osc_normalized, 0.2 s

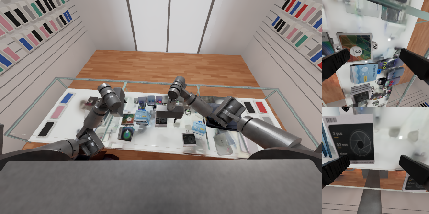R 420 -51 64, 1 4 -100, -4 -100 -4, 96. L 500 261 103, 26 0 -97, 97 0 26, 96. Base. Head 0 56. Camera 64 0 768, 56 -1 -83, -1 -100 0

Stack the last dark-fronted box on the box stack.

[-0.165, -0.224, -0.027, 0.000, 0.000, 0.000, -1.00, 0.000, 0.000, 0.000, 0.000, 0.000, 0.000, -0.98, 0.000, 0.000, 0.000, 0.000, 0.000]
